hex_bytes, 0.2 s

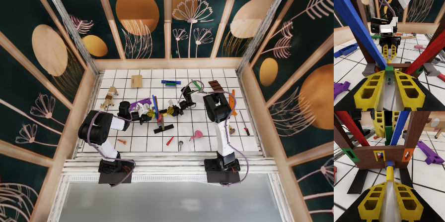R 2 910 517, -86 43 -28, -31 1 95, 10. L -100 855 483, 92 26 31, 32 1 -95, 13. Camera 951, -1 86 51, 100 1 0

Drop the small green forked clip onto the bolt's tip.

800800800800800800E7180280E81F7F47F67E6FFF
